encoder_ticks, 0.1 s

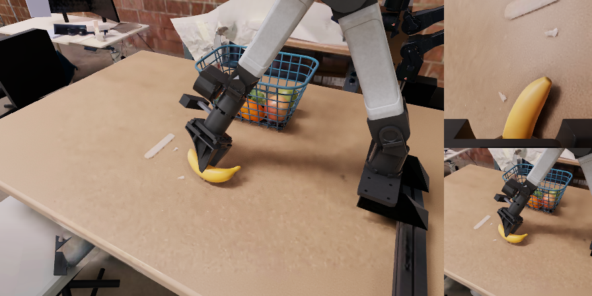R joints 6 120 58 -2 -26 21, 370 126 30, 35 48 -80, -6 -85 -53, 33. Camera 68 552 515, 40 -66 -63, -86 -50 -2
2112,3408,2708,2024,1751,2288,33

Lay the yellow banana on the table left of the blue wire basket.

2111,3409,2703,2027,1752,2289,57
